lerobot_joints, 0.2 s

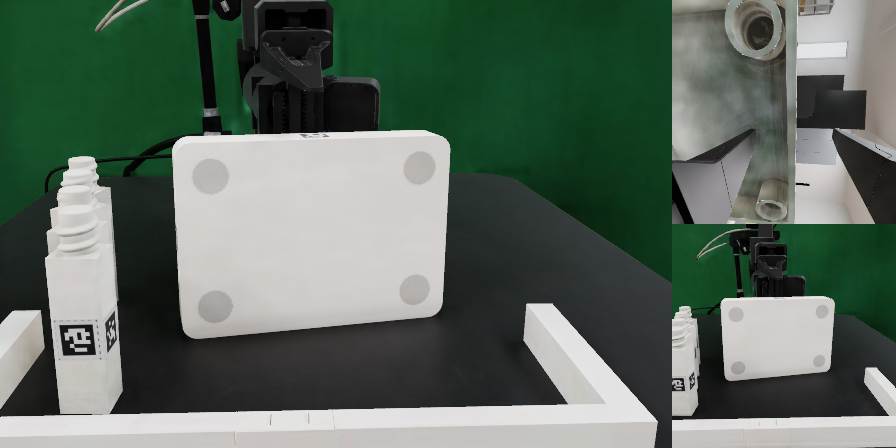R joints -7 100 34 60 -14 -90, 455 -14 148, 99 12 -10, 10 -1 99, 71. Camera 1009 -67 230, -96 13 -26, 13 99 1
{"j1.pos": -6.8, "j2.pos": 99.7, "j3.pos": 33.6, "j4.pos": 59.9, "j5.pos": -13.8, "j6.pos": -90.4, "grip.pos": 83}

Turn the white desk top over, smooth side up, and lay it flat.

{"j1.pos": -5.6, "j2.pos": 91.0, "j3.pos": 44.3, "j4.pos": 23.5, "j5.pos": -10.7, "j6.pos": -91.9, "grip.pos": 84}
